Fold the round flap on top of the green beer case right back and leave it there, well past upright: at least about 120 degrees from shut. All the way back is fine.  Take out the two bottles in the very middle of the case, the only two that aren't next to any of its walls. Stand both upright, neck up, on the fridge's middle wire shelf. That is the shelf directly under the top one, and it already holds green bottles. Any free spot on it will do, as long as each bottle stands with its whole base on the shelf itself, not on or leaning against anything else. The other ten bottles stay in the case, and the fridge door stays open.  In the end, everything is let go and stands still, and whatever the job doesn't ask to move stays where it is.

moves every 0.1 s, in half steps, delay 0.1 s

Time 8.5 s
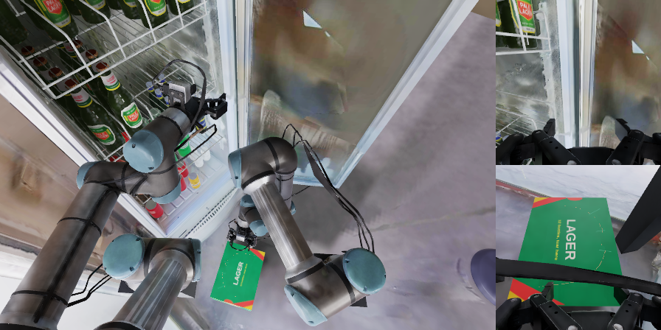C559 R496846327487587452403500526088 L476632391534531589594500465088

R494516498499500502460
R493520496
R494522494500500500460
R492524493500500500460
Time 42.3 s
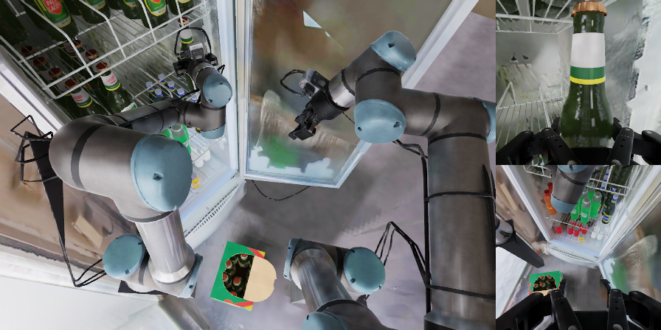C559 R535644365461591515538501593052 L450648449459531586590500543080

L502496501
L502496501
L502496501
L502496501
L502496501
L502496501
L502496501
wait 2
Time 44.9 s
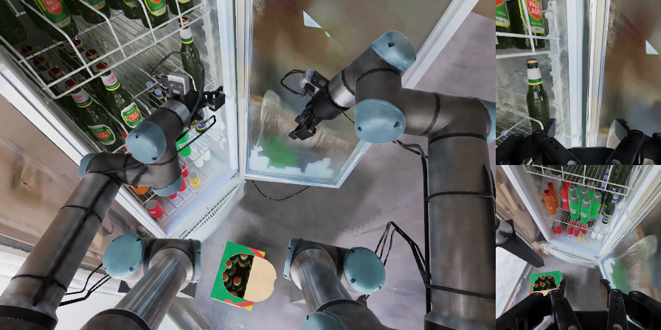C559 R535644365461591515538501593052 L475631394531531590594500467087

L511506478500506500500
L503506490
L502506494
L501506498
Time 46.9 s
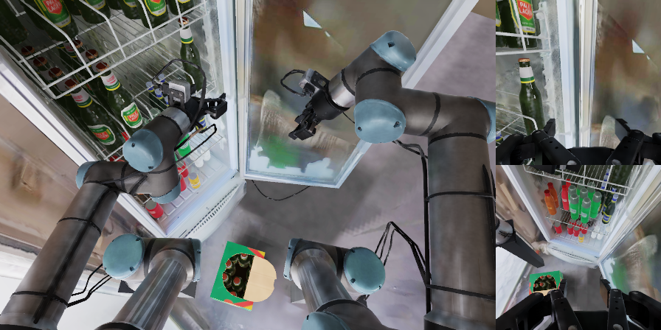C559 R535644365461591515538501593052 L476632391533531589594500465087

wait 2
R499504504
R495514515500496500500
R491532535500490500500
R485556556500484500500
R476582578501476498500
R466610596501468498500
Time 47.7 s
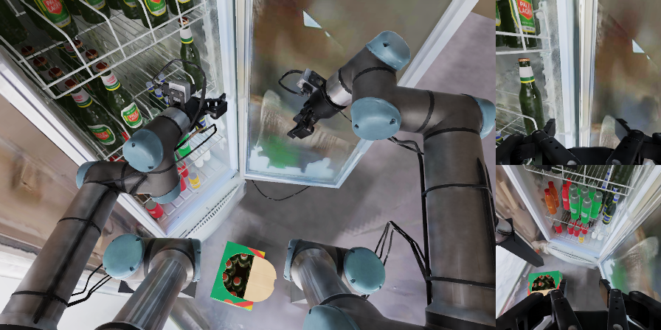C559 R534647369461591514534501594052 L476632391533531589594500465087

R452642609501460498500
R438676615501454496500
R419710613499448496500
R433672584501458498500
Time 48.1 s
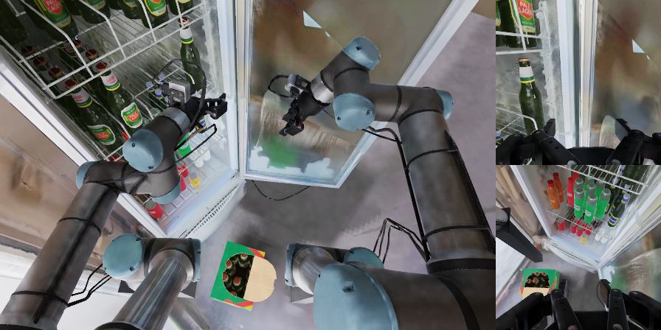C559 R529662382460591508520500598052 L476632391533531589594500465087

R419698574499454498500
R407726559501450498500
R423686541501460498500
R406724528501454498500
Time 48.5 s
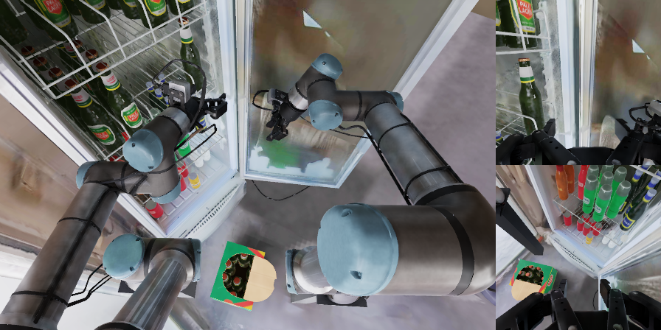C559 R519686392460592500500500600052 L476632391533531589594500465087

R392756505501448498500
R413712498499458498500
R399748474499450498500
R427684473499462498500
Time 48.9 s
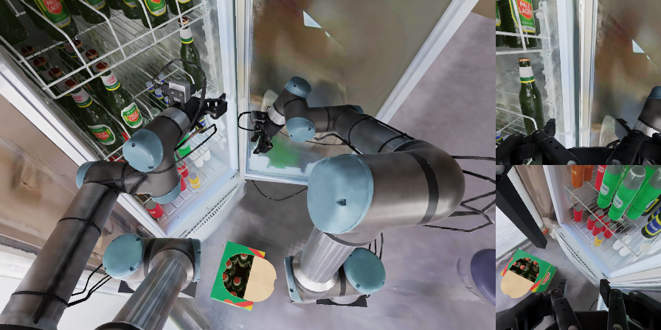C559 R508713394461592493481500598052 L476632391533531589594500465087

R414726447500454500500
R405764413500446500500
R424718420500456500500
R420750386500450500500
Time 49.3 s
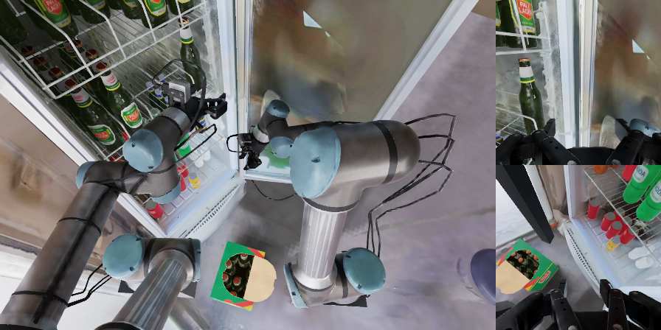C559 R497740389464592485462500593052 L476632391533531589594500465087

R444684408500462500500
R442714374500456500500
R448738336498448499500
R459694360498458499500
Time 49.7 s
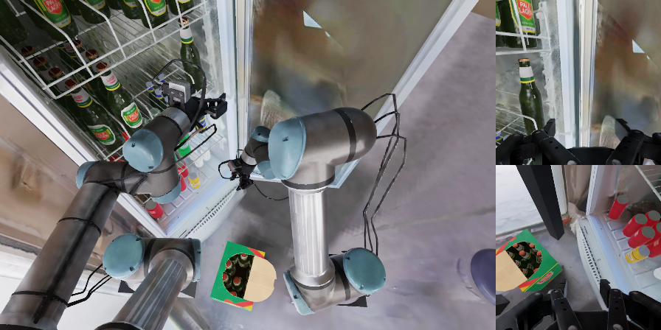C559 R489766377467592479446500584052 L476632391533531589594500465087

R467712327498452499500
R481654369500464500500
R491672336499458502500
R502682308499454502500
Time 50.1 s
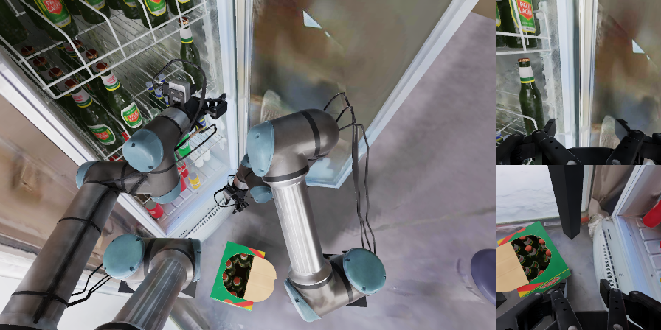C559 R484790358472592472431501573052 L476632391533531589594500465087

R507646339498462501500
R518652317498458501500
R532646307498458501500
R543646291498456501500
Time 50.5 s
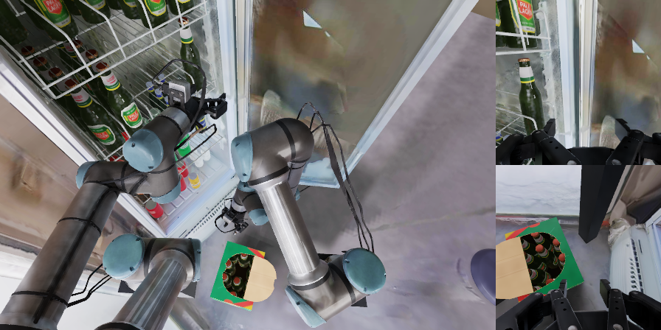C559 R485810338476591467420500560052 L476632391533531589594500465087

R538612334498466501500
R545600340498466501500
R549586352498468501500
R551576361498470501500
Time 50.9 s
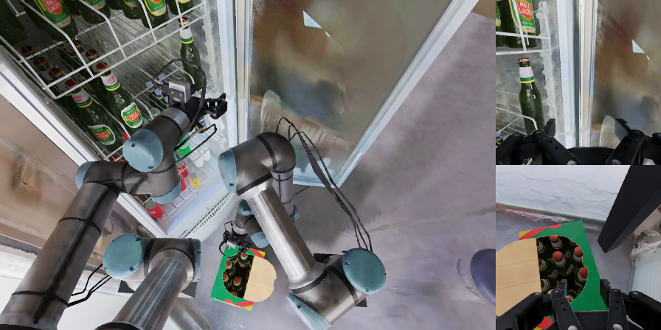C559 R489825316481591463411500546052 L476632391533531589594500465087

R547564379500474500500
R539546407500480500500
R527530439500488500500
R517516463500492500500
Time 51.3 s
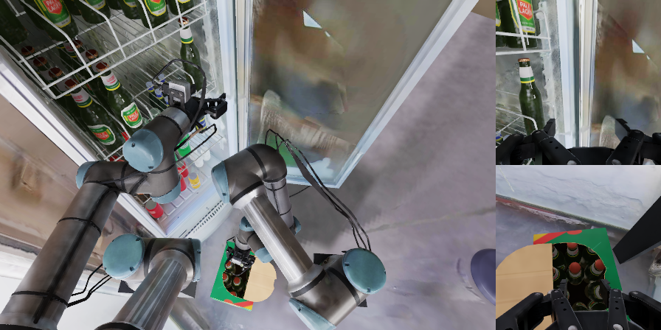C559 R494833302485591461407500536052 L476632391533531589594500465087

R510508480
R505504489
R504502495
R503502497
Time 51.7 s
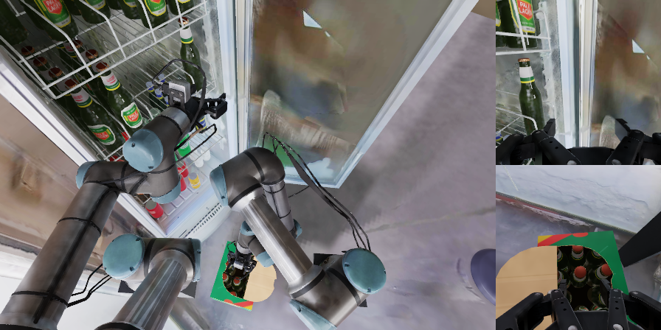C559 R496834299486591460406500534052 L476632391533531589594500465087

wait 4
R494532492
R481604467
R472674439
R474690427
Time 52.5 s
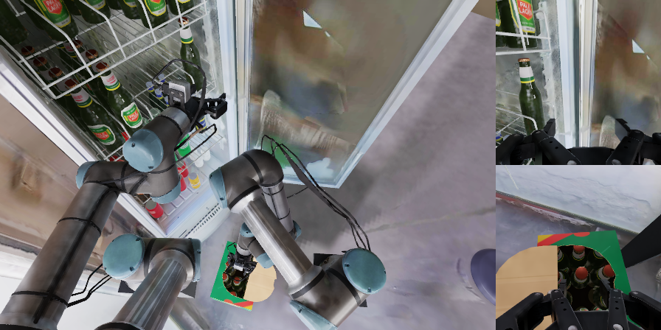C559 R495841296486591460406500533052 L476632391533531589594500465087

R481654440
R490602457
R495556475
R497528489
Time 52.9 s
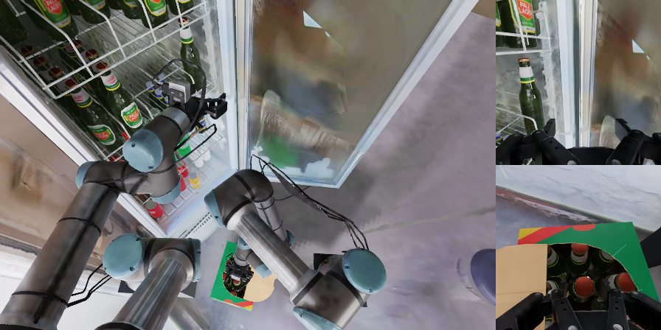C559 R493858290486591460406500533052 L476632391533531589594500465087

R497512495
R498506499
hold
hold
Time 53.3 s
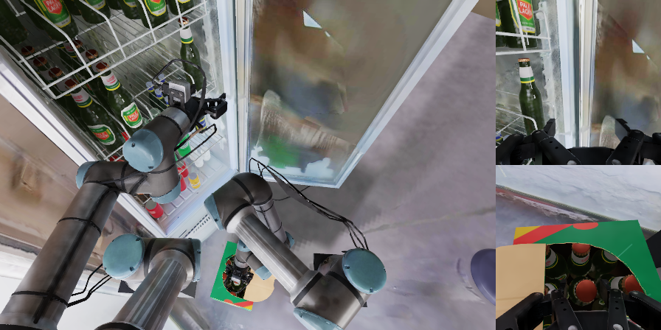C559 R493860289486591460406500533052 L476632391533531589594500465087

hold
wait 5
R498498501500502500460
R498498499500500500460
R500498500500500500460
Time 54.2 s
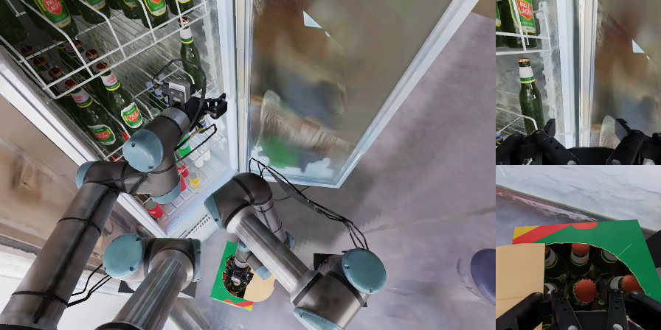C559 R493861289486591460406500534052 L476632391533531589594500465087

hold
R501498498500500500460
R501498498500500500471
R501498498500500500471
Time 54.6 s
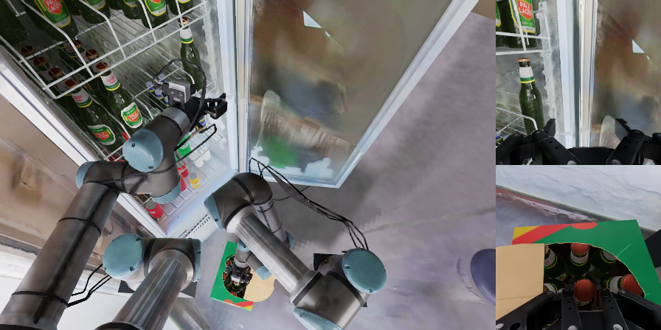C559 R493860289486591460406500534029 L476632391533531589594500465087

R500500500500500500471
R500486500
R500474500
R500436500
R500402500
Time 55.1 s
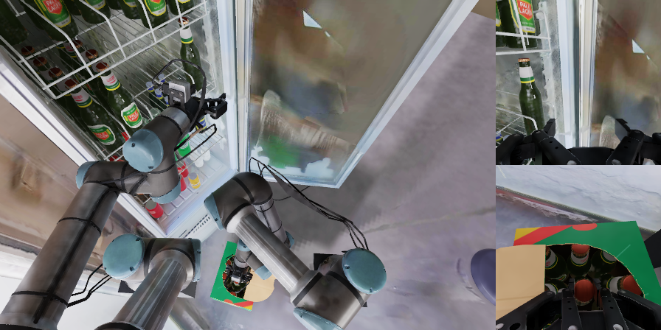C559 R493858289486591460406500534029 L476632391533531589594500465087

R500366500
R500338500
R500322500
R501360498
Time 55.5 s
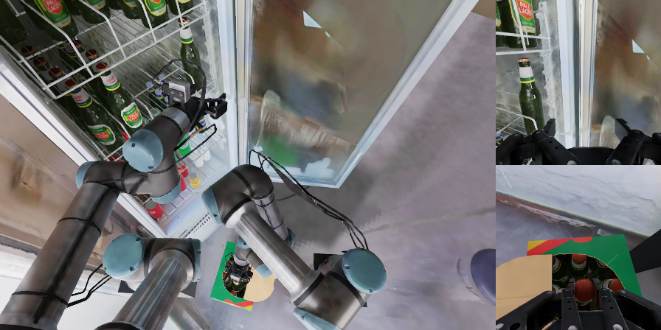C559 R492844289486591460406500534029 L476632391533531589594500465087

R501356498
R501350498
R501334498
R502320499
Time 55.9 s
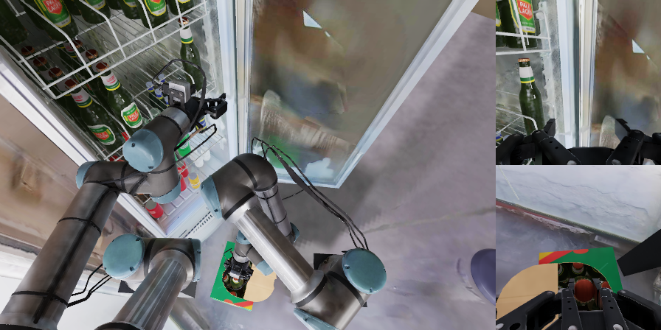C559 R492826289486591460406500534029 L476632391533531589594500465087

R503358497
R503356497
R504350499
R504334501
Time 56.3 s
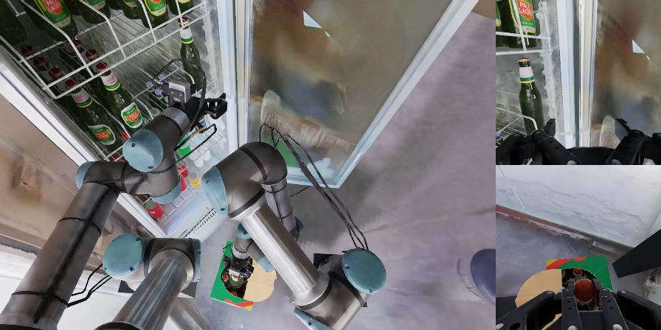C559 R492805289486591460406500534029 L476632391533531589594500465087

R509326524500508500490
R516324543500514500490
R527334571500524500490
R534344594500530500490
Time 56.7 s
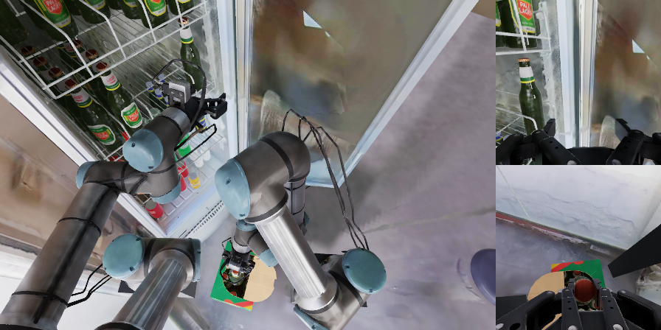C559 R493786292485591461407500536029 L476632391533531589594500465087

R529386578500524500490
R532390587500528500490
R534390594500530500490
R536380607500534500490
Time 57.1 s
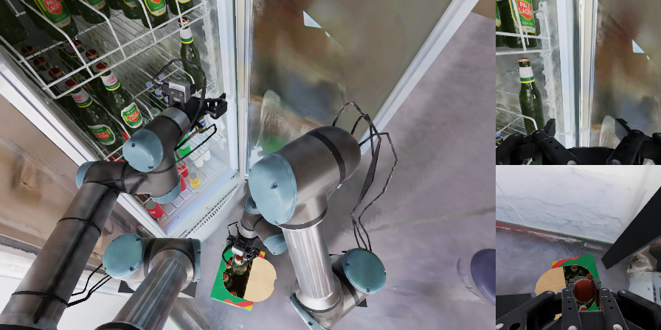C559 R496770302480591463412500547029 L476632391533531589594500465087

R539370619500536500490
R532398593500528500490
R531396597500528500490
R534392600500530500490
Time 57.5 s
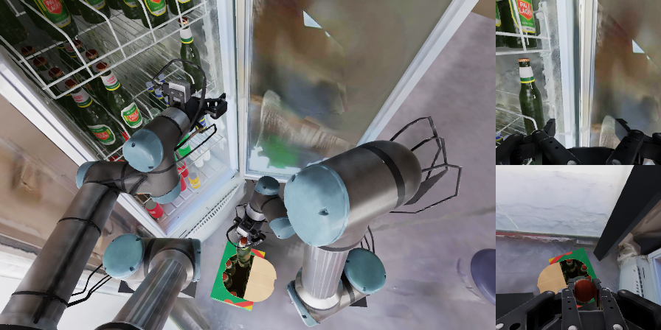C559 R501756315475591466419500559029 L476632391533531589594500465087

R537380612500534500490
R538370622500538500490
R530396595500530500490
R531394597500530500490
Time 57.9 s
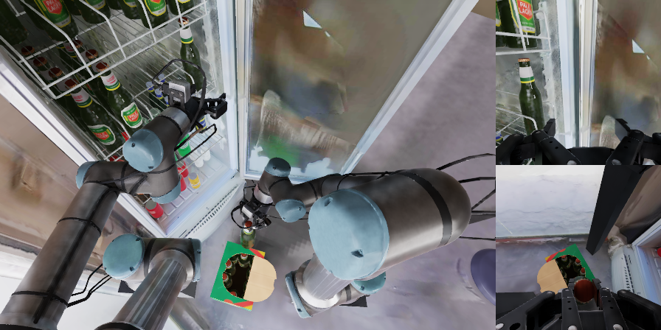C559 R505742327471591469428500569029 L476632391533531589594500465087

R532390602500530500490
R535378613500534500490
R538368622500536500490
R531396597502528501490
